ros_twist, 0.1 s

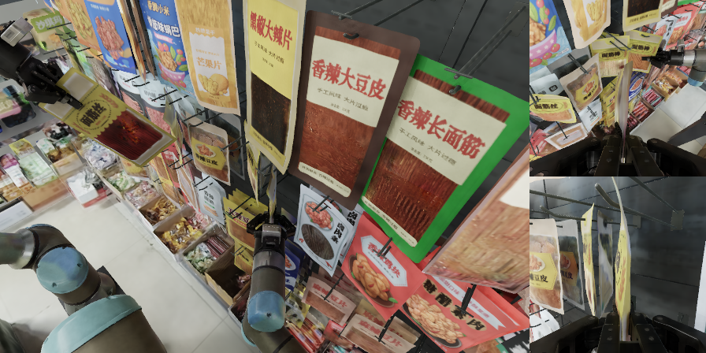R 486 -45 1128, 77 62 -16, 62 -78 -2, 9. L 243 346 1419, 45 -40 -80, -67 -74 0, 2. Camera 93 -370 1816, 50 45 -73, 67 -74 1

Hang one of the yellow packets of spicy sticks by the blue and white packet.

right_twist: {linear: {x: -0.008, y: -0.003, z: -0.005}, angular: {x: -0.03, y: 0.02, z: 0.02}}
right_gripper: {position: 0.000}
left_twist: {linear: {x: 0.000, y: 0.000, z: 0.000}, angular: {x: 0.00, y: 0.00, z: 0.00}}
left_gripper: {position: 0.000}
